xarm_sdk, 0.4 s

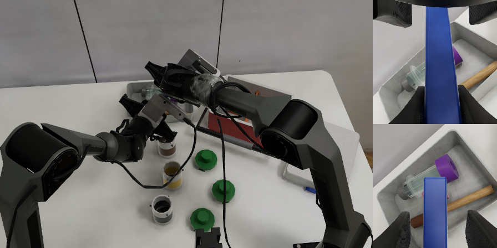R 451 -2 181, 64 0 -77, -51 -75 -42, 41. L 419 46 142, 84 -32 -43, -51 -74 -44, 20. Camera -211 34 919, 58 -6 -81, -10 -99 0
right.set_servo_cartesian([450.7, -2.1, 180.5, -151.2, -29.0, -49.1])
right.set_gripper_position(348)
left.set_servo_cartesian([418.6, 45.5, 141.8, -134.6, -52.3, -73.1])
left.set_gripper_position(169)

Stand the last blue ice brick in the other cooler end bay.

right.set_servo_cartesian([467.2, -3.3, 168.5, -150.2, -29.0, -50.0])
right.set_gripper_position(344)
left.set_servo_cartesian([418.6, 45.5, 142.2, -134.6, -52.4, -73.2])
left.set_gripper_position(0)
